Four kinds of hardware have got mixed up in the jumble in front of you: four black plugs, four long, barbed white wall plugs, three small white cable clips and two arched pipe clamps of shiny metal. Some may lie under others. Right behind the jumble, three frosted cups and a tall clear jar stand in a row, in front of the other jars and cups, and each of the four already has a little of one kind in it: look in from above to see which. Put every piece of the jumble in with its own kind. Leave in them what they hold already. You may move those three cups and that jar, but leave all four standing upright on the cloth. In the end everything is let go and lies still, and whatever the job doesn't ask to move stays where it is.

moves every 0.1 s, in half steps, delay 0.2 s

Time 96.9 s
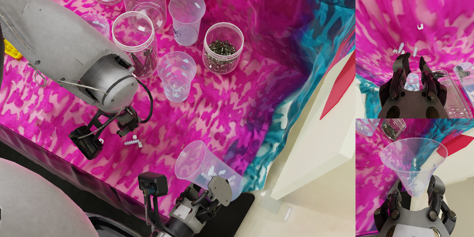C572 R519709284557513581555421473070e516667170 L467731320500600500432500573022e421604331

L499526498
L500518500
L499510498
L500504500502502499478
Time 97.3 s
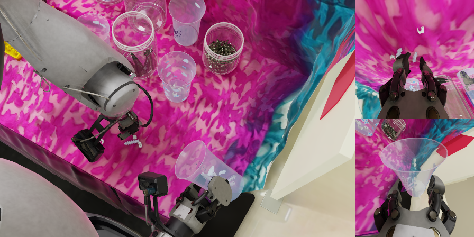C572 R519709284557513581555421473070e516667170 L467737320500600500432500574022e422608330

L500502500502502499478
L499502498500502500490
L499502498500500500494
L499502498500500500494
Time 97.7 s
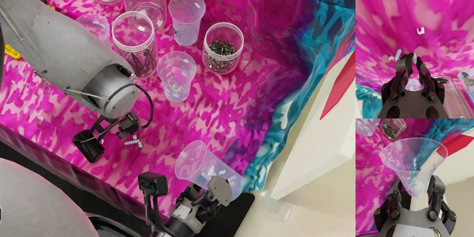C572 R519709284557513581555421473070e516667170 L467737320500600501433500574007e422609330

L499500498500500500494
L499490498
L499482498
L503464501
L505452502
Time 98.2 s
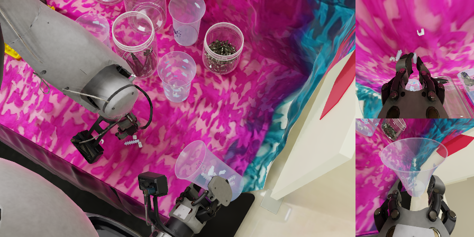C572 R519709284557513581555421473070e516667170 L466735320500600501433499574007e422606330

L506450503
L504452503
L503470501
L503488501
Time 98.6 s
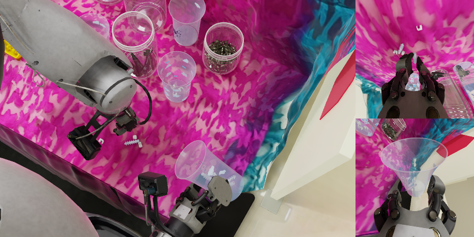C572 R519709284557513581555421473070e516667170 L467726320500600501433499574007e420601331

hold
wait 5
L504484495494484501494
L510470492488468502494
L519452489485452502494
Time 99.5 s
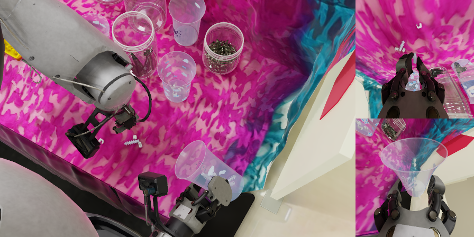C572 R519709284557513581555421473069e516667170 L467723319499600497427501568007e417599332

L521442488480440502494
L526438485479438500494
L524440486480438502494
L524442482479438503494e475480505
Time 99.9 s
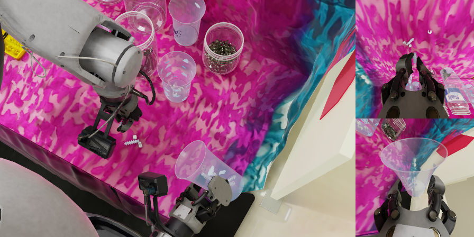C572 R519709284557513581555421473069e516667170 L470712316500599483405505531007e412597334

L524446482479438503494e482470501
L524448486483438503494
L523452480481438504494
L530456472479438503494
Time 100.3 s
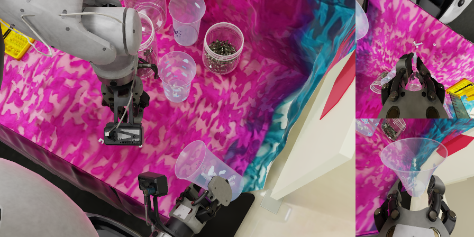C572 R519709284557513581555421473069e516667170 L475701311509595470402504483007e407594335

L535460472481438504494e499466494
L536470466481440504494e503472494
L534478463482440505494
L539486455481440506494
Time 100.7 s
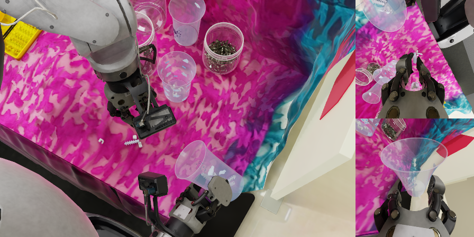C572 R519709284557513581555421473069e516667170 L483693305522590463417498445007e405591335

L545490450480442504494
L555512451486458503494e524540503
L560534451490474503494e542558497
L557542459492488502494
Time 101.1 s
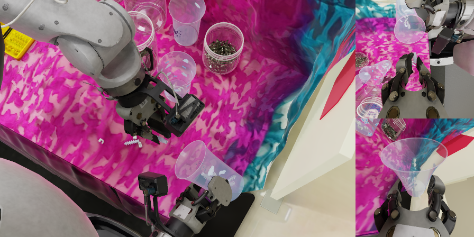C572 R519709284557513581555421473069e516667170 L494693296535586464448486416007e409593334

L545544470
L531538485
L521528488
L511518496
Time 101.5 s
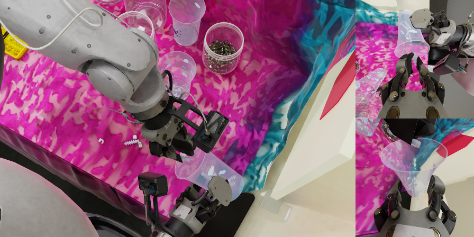C572 R519709284557513581555421473069e516667170 L503700290535586463450483415007e416600333

L505510497
L501506502502500499514
L501504502502500499513
L498504501500498500510
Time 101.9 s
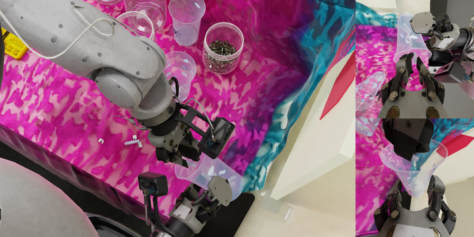C572 R519709284557513581555421473069e516667170 L504701290536586463450484415009e418602332

L498504501
L498504501
L498504501
hold
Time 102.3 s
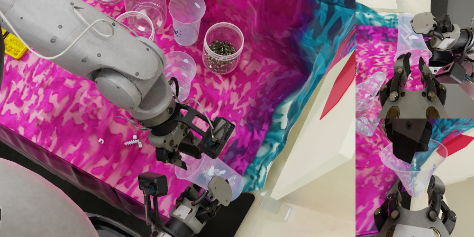C572 R519709284557513581555421473069e516667170 L504701290536586463451484415019e418602332

hold
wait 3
L488482507
L473464513
L446462530505490509500
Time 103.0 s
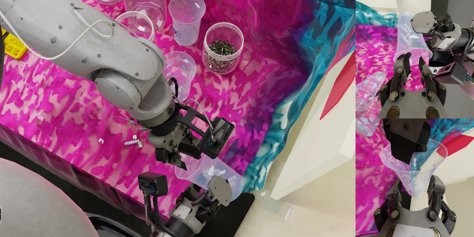C572 R519709284557513581555421473069e516667170 L502700290536586463451483414019e415600333

L426466539509480516500
L412502544516466528500
L406534545518454536500e465500508
L404558537517452539500e482526508
